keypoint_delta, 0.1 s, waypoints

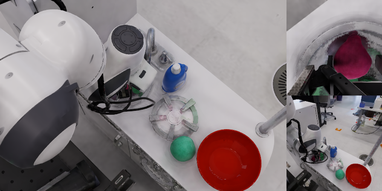R -78 1051 412, -14 99 10, -20 -13 97, 72. Camera 1036, 0 94 33, 100 0 0

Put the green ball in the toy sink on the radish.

R504426487498500495497499504
